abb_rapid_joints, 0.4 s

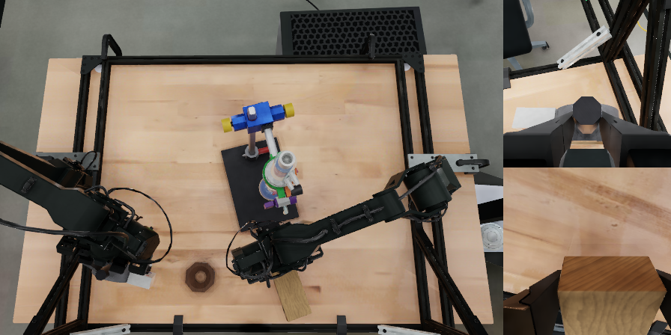R joints 23 126 99 -57 -19 93, -217 -72 66, -31 -5 -95, 34 -94 -6, 60. L joints -31 78 54 -60 39 -110, -219 318 159, -58 26 -77, 27 96 12, 22. Camera -160 -3 949, 21 1 -98, 0 -100 -1
T_ROB_R: MoveAbsJ [23.1,126.4,98.5,-57.0,-18.5,93.2], vmax, fine, tool0;
T_ROB_R: g_MoveTo 60.1;
T_ROB_L: MoveAbsJ [-30.6,77.8,54.4,-60.4,39.2,-109.9], vmax, fine, tool0;
T_ROB_L: g_MoveTo 21.9;

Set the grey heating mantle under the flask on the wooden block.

T_ROB_R: MoveAbsJ [24.3,121.6,95.0,-56.2,-20.2,91.1], vmax, fine, tool0;
T_ROB_R: g_MoveTo 18.7;
T_ROB_L: MoveAbsJ [-28.3,74.5,57.5,-65.3,34.4,-106.7], vmax, fine, tool0;
T_ROB_L: g_MoveTo 0.0;
